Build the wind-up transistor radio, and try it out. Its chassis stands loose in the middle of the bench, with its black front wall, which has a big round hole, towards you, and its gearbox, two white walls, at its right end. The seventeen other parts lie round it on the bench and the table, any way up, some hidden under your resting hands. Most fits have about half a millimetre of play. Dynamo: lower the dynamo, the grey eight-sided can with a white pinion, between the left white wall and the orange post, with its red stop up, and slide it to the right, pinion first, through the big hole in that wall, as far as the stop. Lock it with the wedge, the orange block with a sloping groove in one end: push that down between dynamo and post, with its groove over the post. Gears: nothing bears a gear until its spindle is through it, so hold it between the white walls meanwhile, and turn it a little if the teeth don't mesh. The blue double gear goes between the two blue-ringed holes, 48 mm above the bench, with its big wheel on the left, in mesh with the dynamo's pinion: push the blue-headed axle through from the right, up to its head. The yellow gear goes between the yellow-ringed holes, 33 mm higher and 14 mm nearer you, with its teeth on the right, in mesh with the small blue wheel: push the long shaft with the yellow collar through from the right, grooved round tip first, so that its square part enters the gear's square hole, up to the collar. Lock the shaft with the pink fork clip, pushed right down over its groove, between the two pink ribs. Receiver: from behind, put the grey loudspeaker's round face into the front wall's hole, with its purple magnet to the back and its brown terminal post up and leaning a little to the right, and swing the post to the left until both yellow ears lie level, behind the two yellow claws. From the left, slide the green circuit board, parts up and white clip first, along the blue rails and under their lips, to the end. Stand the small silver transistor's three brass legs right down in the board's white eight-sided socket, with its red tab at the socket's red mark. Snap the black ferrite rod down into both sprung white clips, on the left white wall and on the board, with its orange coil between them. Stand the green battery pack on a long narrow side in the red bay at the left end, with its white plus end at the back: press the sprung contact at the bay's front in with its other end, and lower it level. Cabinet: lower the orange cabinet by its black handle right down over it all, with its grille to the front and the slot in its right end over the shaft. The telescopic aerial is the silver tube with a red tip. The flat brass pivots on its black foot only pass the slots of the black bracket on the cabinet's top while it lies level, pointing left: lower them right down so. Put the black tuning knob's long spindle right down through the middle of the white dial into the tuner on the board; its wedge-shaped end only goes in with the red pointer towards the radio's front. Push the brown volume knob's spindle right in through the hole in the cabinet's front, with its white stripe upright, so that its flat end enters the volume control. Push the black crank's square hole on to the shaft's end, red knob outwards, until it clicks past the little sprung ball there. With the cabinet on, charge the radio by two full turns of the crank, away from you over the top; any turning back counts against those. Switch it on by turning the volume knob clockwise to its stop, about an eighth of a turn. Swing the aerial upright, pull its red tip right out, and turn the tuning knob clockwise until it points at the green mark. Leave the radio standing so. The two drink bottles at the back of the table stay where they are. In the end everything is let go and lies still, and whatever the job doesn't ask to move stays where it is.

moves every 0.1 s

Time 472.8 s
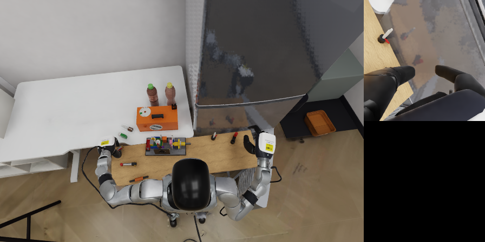C562 R584725348461552576532430564032e560733260 L407775345525595518466491594017e430713275

L500501500500500499477
hold
L499503497
L501502498
L501502499
L501502499
L501502499
L501501499
L501501499
hold
L501501499
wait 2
L500501499499500500536
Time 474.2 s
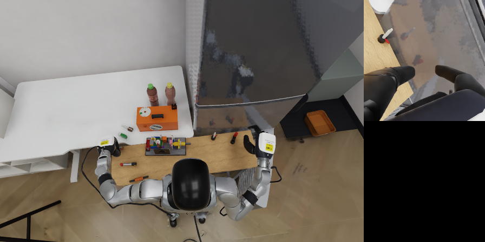C562 R584725348461552576532430564032e560733260 L406774346525595518465491593004e430713276

L500501499499500500536
L500501499499500500525
L499498502501500501506
L497488502
L496478502
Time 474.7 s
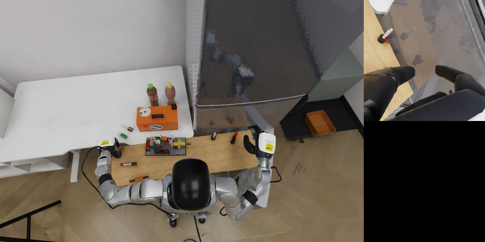C562 R584725348461552576532430564032e560733260 L407774344525595516466494594028e430712274

L495465502503499500500
L495456504504499500500
L498451501510498499500
L502448499516497499500
L508446493522496498500
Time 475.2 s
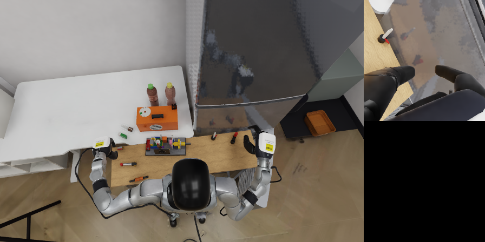C562 R584725348461552576532430564032e560733260 L406761339526594523463488592028e429706264

L510439494527495499500
L512438490529495500500
L512438487529495501500
L513441484527495502500
L514444481526495502500
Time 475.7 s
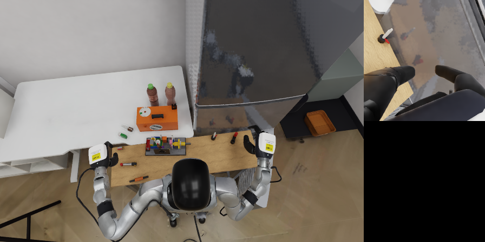C562 R584725348461552576532430564032e560733260 L411744331524581553454461580028e438706244

L516448481526496502500
L517452480525496502500
L515461483524496501500
L514468485523497501500
L510480494515499502500
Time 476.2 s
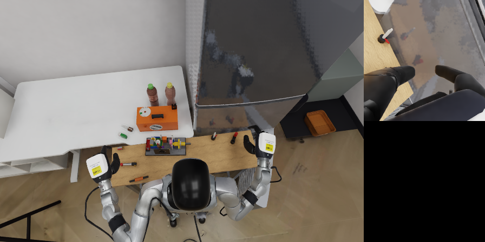C562 R584725348461552576532430564032e560733260 L418726323518554583449433554028e453709234

L508491501507502502500
L504497504502502501500
L502499502
L500501498
L499502498
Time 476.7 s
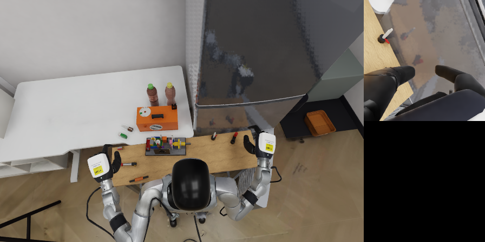C562 R584725348461552576532430564032e560733260 L420724325519550585451430552028e454711234

L499502498
L499502497
L499501498
L500501498
hold
hold
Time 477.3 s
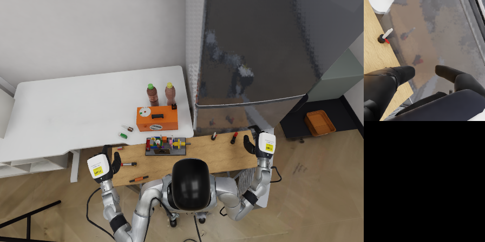C562 R584725348461552576532430564032e560733260 L419724324518550584451430552028e454710234

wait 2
L500498501499500501506
L500496501498500501506
L498494505495499501505
L497491508493498501500
L492496520488497502500
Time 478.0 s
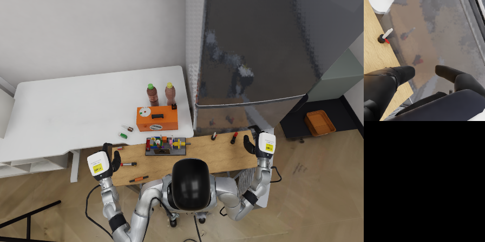C562 R584725348461552576532430564032e560733260 L419723325517555582451433556030e453709234

L489502529484496503500
L484512534481495504500
L482517532481493504500
L484517522486494503500
L483521519486494503500
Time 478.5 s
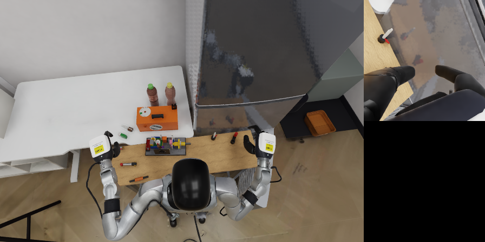C562 R584725348461552576532430564032e560733260 L416728339513575565451448570030e438706245

L482524521484494504500
L483519518487495505500
L480524513485493505500
L478528513484493505500
L481520512487495505500
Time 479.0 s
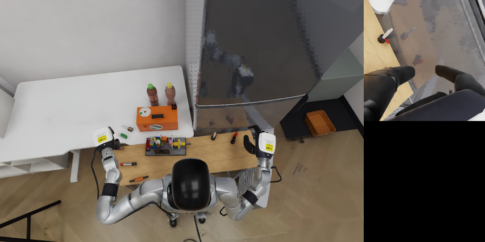C562 R584725348461552576532430564032e560733260 L412738348508588548450463578030e430704258

L480524506486494505500
L480528505484493505500
L479533505481493506500
L478538498480492506500
L480528494485494506500
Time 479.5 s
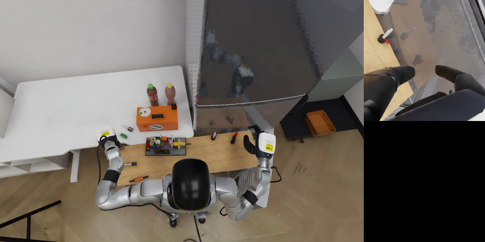C562 R584725348461552576532430564032e560733260 L409752350505597525445482582030e427703271

L483522494487495506500
L485516496490496506500
L485512500492496506500
L486506499495497505500
L490501499498498504500
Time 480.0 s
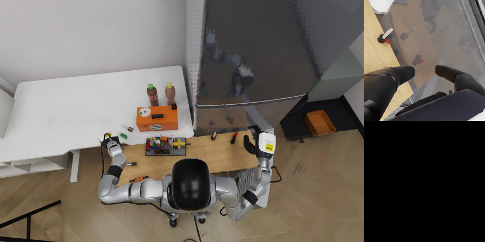C562 R584725348461552576532430564032e560733260 L408762347503599510443493582030e427705276

L494498500500499502500
L496496502
L497495503501500502500
L497494504501500501500
L497495503
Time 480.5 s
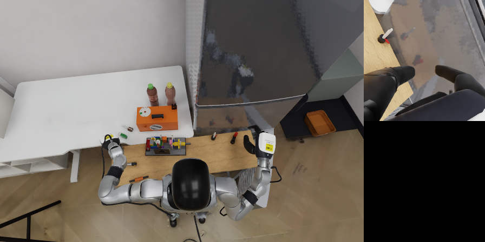C562 R584725348461552576532430564032e560733260 L409764345505600508443497582030e427706276

L498496502501500501500
L496495503
L494491506
L493490508502500502500
L493489508502500503500
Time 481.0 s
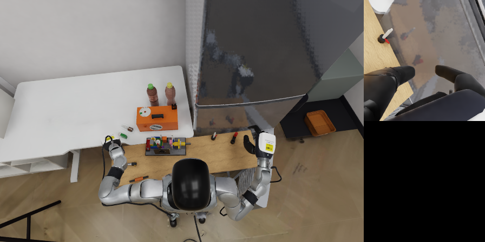C562 R584725348461552576532430564032e560733260 L411766344507600506443499582030e427706275

L492489508503499503500
L491488508503499504500
L492489507502499503500
L494492505
L496496502
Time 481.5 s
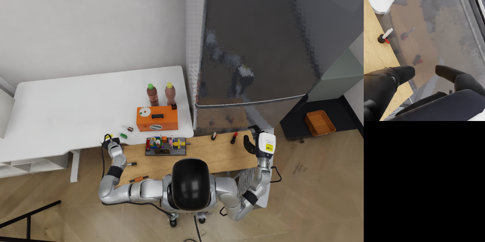C562 R584725348461552576532430564032e560733260 L409764346505600508442497582030e427706276

L498498501
hold
hold
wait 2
L500509500
L501517500
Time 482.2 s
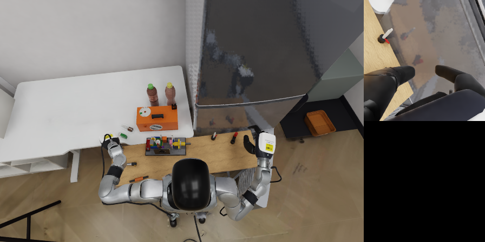C562 R584725348461552576532430564032e560733260 L409765346505600508442496581030e427707276

L501518500
L502517500
L502515500
L503515500
L503513499
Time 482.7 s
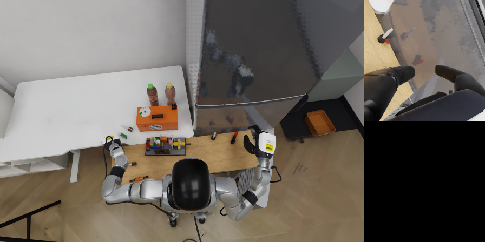C562 R584725348461552576532430564032e560733260 L409770346504600508442496581030e429711277

L503510499
L502509500
L502510500
L502512500
L502510499
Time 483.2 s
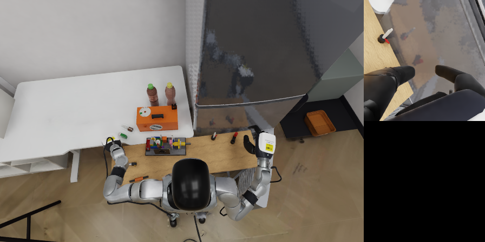C562 R584725348461552576532430564032e560733260 L408773346504600508441496581030e430712278

L503506500
L504504500
L504504500
L504504499
L504503499
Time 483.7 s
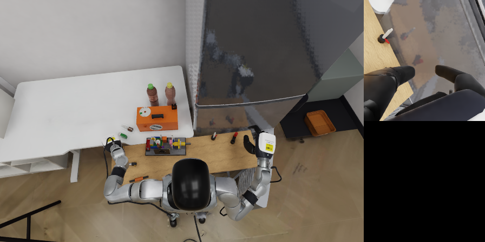C562 R584725348461552576532430564032e560733260 L408774346504600508442496581030e430713278

L504502500
L503502500
L502501500
hold
hold
L500494500
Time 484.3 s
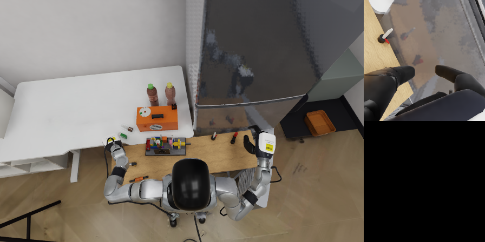C562 R584725348461552576532430564032e560733260 L409775346504600508442496582031e430712278

L500488500
L499483499
L498481498
L498479499502499500500
L499477500
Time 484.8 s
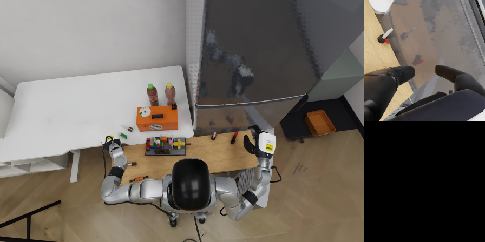C562 R584725348461552576532430564032e560733260 L409768346504600508443495582031e428709275

L500467503510501499500
L502458506516502498500
L505453508523503497500
L509448512526504497500
L510448507527505497500
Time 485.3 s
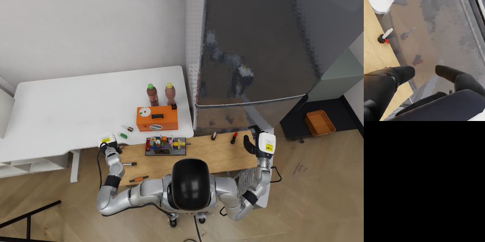C562 R584725348461552576532430564032e560733260 L410755344507595530445479581031e429705264

L511448501526505497500
L511449493526505497500
L512449488526504498500
L513451480526504498500
L514454475525505498500
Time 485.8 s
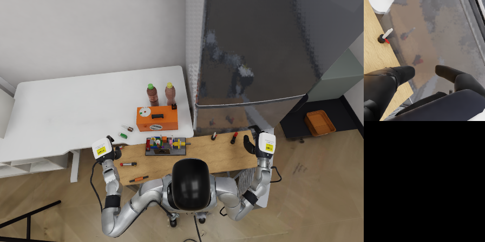C562 R584725348461552576532430564032e560733260 L414739337512579560446455571031e438706245

L515457469525505498500
L515459466525505497500
L515464468525505497500
L511471470524504496500
L506483484516503498500
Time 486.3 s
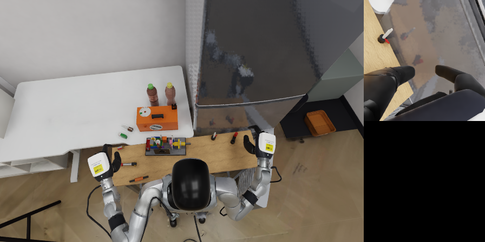C562 R584725348461552576532430564033e560733260 L419725324517553583449433553031e452707233

L504493495507503501500
L502498501
hold
L499501497
L499501497
L499501497
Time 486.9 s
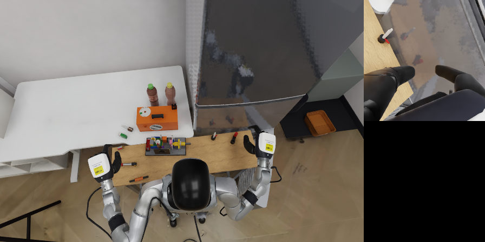C562 R584725348461552576532430564033e560733260 L420724325518551584452430552031e452707234

L499500498
L499499498
hold
hold
hold
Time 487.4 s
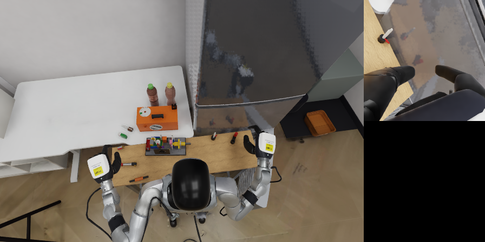C562 R584725348461552576532430564033e560733260 L419724324518550585450430552031e452707233

hold
L500497500501499502500
L499494500503498503500
L498492500503496504500
L498491501504496504500
L495485502507493505500
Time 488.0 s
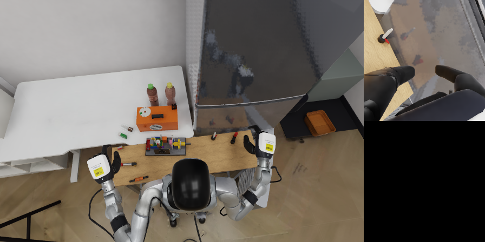C562 R584725348461552576532430564033e560733260 L419721324513546588450427546031e454709233

L492480502509490507500
L486476501512487508500
L483474501513486509500
L479473500514485509500
L477473499513484508500
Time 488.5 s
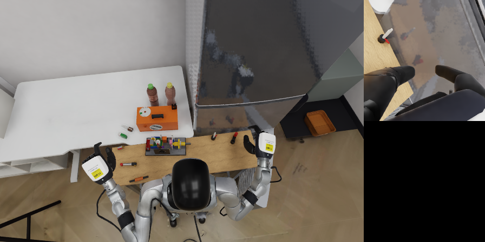C562 R584725348461552576532430564033e560733260 L413712324493530595451416523031e458716235

L476473498513484507500
L475473496513483506500
L475473494514483505500
L475474492514483505500
L475475491514483504500
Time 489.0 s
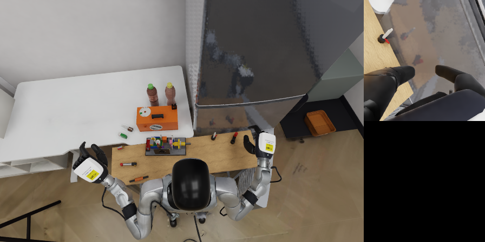C562 R584725348461552576532430564033e560733260 L400699322465505594454412487031e458726245

L475476489513483503500
L474479487513482501500
L475480485513482501500
L476483484513482500500
L477486483512482499500
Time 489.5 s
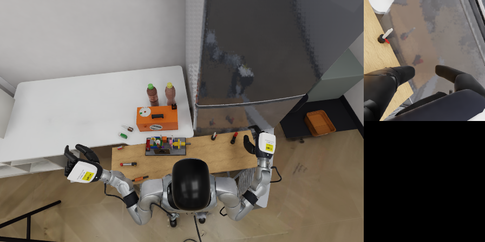C562 R584725348461552576532430564033e560733260 L389691317443485581460419457031e456733257

L480489483512482497500
L481492482512482496500
L484496483512483495500
L485498483512483495500
L488501485512484494500
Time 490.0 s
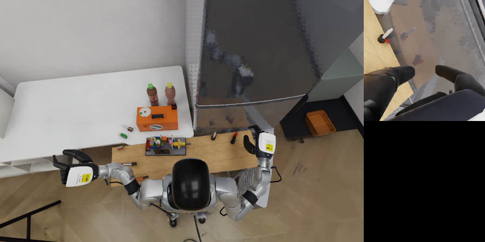C562 R584725348461552576532430564033e560733260 L380689308423476559467436431031e456736272

L490502486512485493500
L493507489511486492500
L496510491511486491500
L499514494510487490500
L501514496510488489500
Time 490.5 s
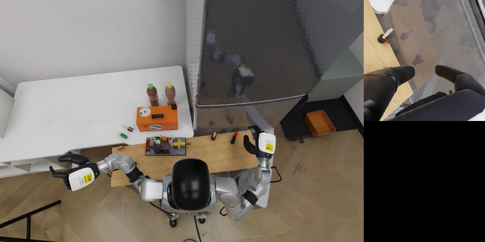C562 R584725348461552576532430564033e560733260 L376695302408480535476458412031e457735288

L503516499509489489500
L504516500510489489500
L508519505509491488500
L511521509510492486500
L514523514509494485500
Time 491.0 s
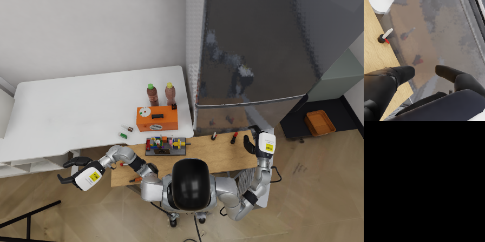C562 R584725348461552576532430564033e560733260 L377707299401498515486480403031e461731301

L515522516509495485500
L517522519508496485500
L518521522509497485500
L520520525508498485500
L521519526508499485500
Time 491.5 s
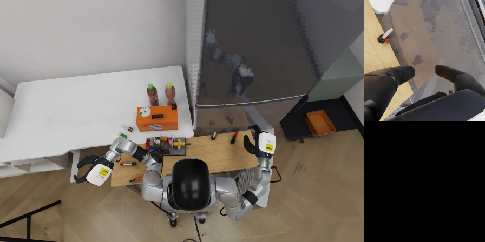C562 R584725348461552576532430564033e560733260 L385722303403524506493500400031e467723312

L515507523505501491500
L515505524505503492500
L518506527505503491500
L516502528505504492500e515477516
L516502527505504491500e514475515
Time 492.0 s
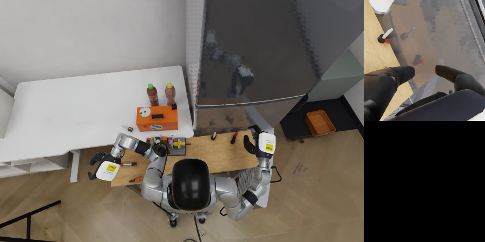C562 R584725348461552576532430564033e560733260 L393733309411544508497511401031e472716318

L517502526504504491500
L514499524504504493500
L515500526504506492500
L517501530505507490500
L514497529505507492500e509476509
